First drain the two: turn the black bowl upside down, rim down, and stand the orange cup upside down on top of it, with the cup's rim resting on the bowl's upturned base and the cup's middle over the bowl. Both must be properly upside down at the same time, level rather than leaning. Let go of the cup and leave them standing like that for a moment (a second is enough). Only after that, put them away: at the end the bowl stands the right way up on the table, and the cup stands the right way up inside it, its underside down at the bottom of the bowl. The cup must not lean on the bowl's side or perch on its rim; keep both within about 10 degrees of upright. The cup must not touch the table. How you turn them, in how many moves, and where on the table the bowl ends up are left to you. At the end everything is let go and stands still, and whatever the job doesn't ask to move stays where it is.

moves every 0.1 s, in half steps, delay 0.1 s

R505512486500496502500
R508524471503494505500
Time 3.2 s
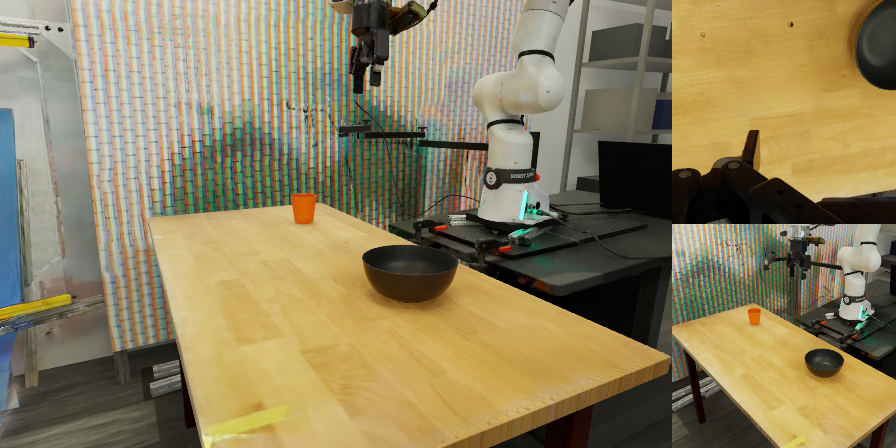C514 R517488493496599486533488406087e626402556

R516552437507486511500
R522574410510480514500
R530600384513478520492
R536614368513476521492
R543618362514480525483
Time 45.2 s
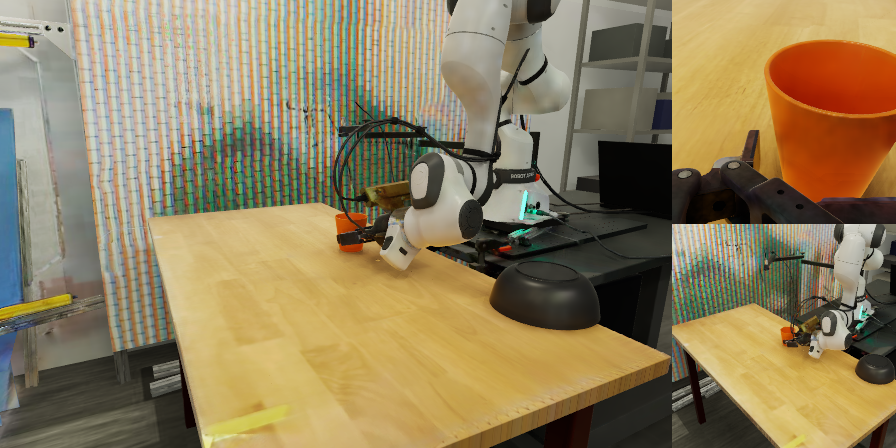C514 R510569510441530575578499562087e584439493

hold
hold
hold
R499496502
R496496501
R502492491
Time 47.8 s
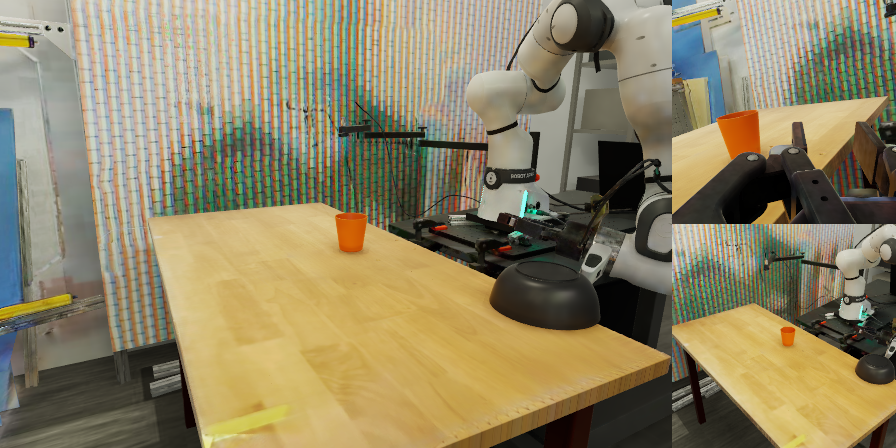C514 R593552486422478558557513581036e632456477

R579554403580528472500
R572556398573524472500
R568558397571522470500
R561558403561518471500
R557558412555516470500
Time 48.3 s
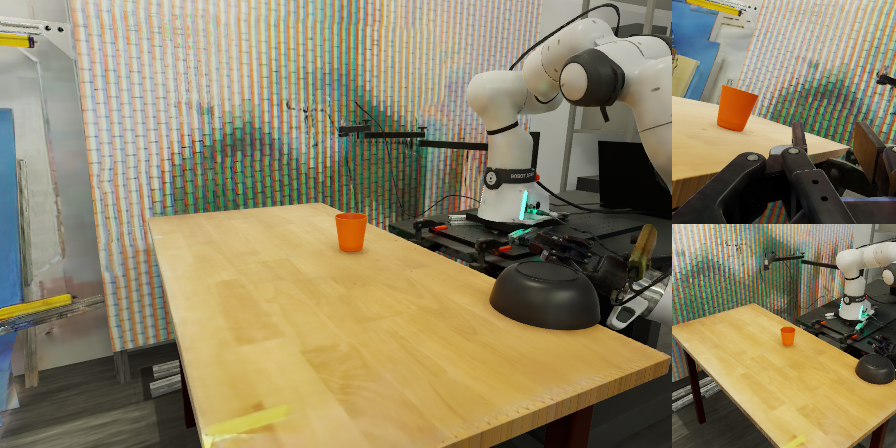C514 R604561468422469554562468572036e636479473

R547548431541512476500
R541538449532510480500
R532522472524508488500
R523510486517508494500
R519502495514508499500
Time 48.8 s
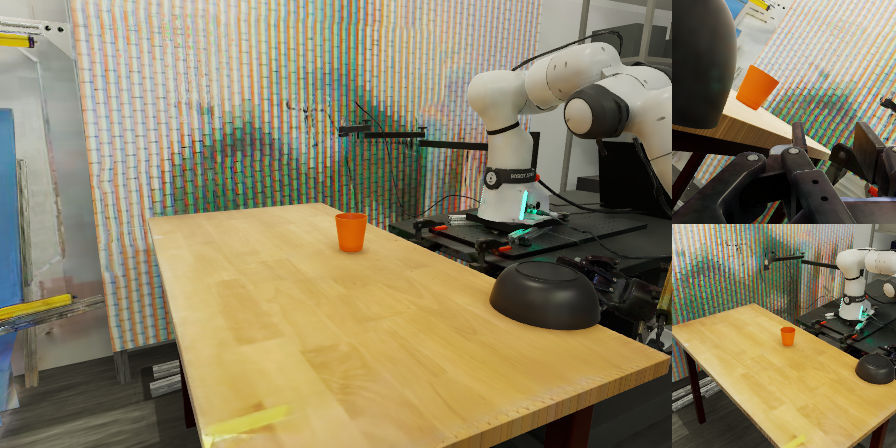C514 R609569457418470549557447563036e641492474

R516498500510508500500
R515496501510508500500
R515496503510506500500
R513498503508506500500
R509500502506504501500
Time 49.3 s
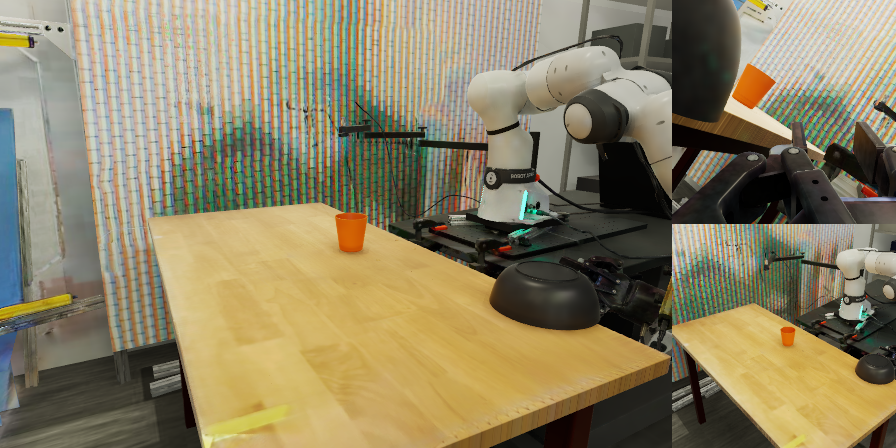C514 R610569456419469550558444560036e641494474

R506500501
hold
hold
hold
hold
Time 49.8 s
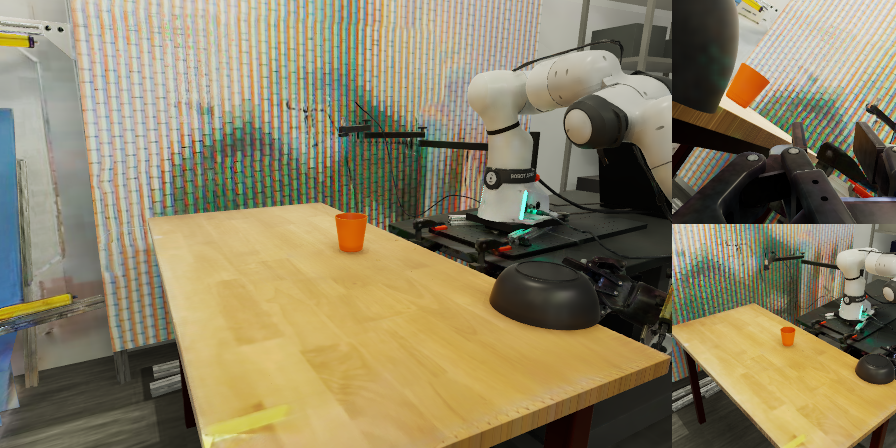C514 R611569457420468550559443557036e641496475

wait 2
R499504496501498496500
R500510490506498490500
R500524482512500481500
R499536471516500473500
R498548466513502468500
R495554464510502465500
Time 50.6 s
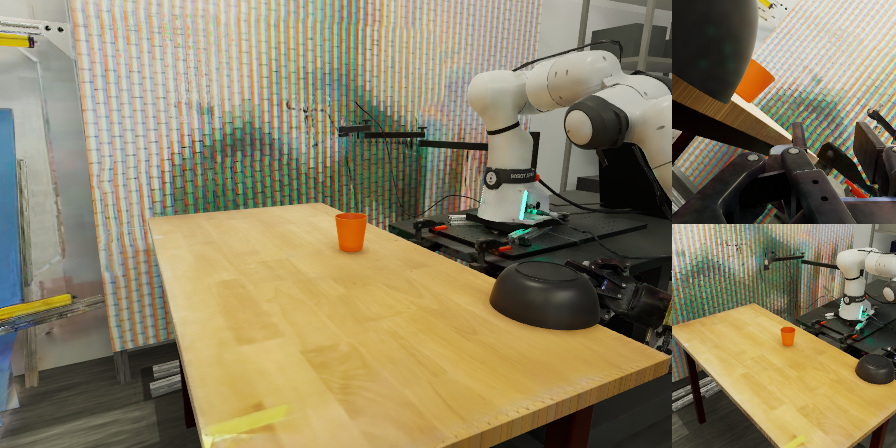C514 R611571454418471549554435553036e642497475

R491556463507500468500
R487556462504498472500
R479558466505494480500e505522505
R474560469507492488500e511536510
R469558475500490500500
